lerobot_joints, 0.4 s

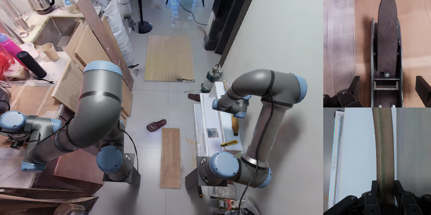R joints -102 -137 -118 8 87 -18, 565 -546 -263, 37 -15 -92, 4 -98 17, 27. L joints 8 -80 -137 -23 83 12, 98 746 34, 5 51 -86, 99 -10 0, 78. Camera -148 29 839, 50 1 -87, 4 -100 1
{"right_j1.pos": -102.2, "right_j2.pos": -137.1, "right_j3.pos": -117.6, "right_j4.pos": 8.5, "right_j5.pos": 86.6, "right_j6.pos": -17.9, "right_grip.pos": 31, "left_j1.pos": 8.4, "left_j2.pos": -80.1, "left_j3.pos": -137.0, "left_j4.pos": -22.6, "left_j5.pos": 82.8, "left_j6.pos": 11.5, "left_grip.pos": 89}

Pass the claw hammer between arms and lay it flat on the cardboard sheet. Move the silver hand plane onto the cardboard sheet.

{"right_j1.pos": -102.2, "right_j2.pos": -137.1, "right_j3.pos": -117.6, "right_j4.pos": 8.5, "right_j5.pos": 86.6, "right_j6.pos": -17.9, "right_grip.pos": 0, "left_j1.pos": 8.8, "left_j2.pos": -75.8, "left_j3.pos": -135.2, "left_j4.pos": -28.6, "left_j5.pos": 82.6, "left_j6.pos": 11.8, "left_grip.pos": 89}
